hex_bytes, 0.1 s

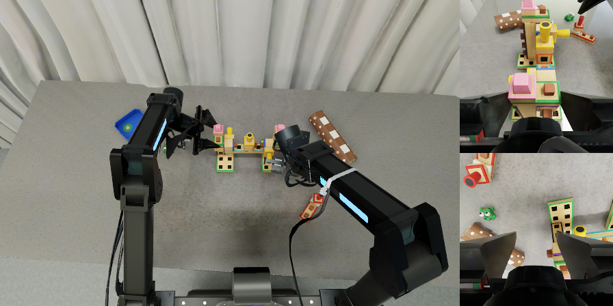R 171 770 316, 10 94 32, -97 2 23, 53. L -56 785 433, 76 65 -2, -2 0 -100, 63. Camera 936, -2 90 43, 100 2 0

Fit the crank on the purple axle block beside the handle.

89E7B282B82D7D586D5DE800800800800800800BA4
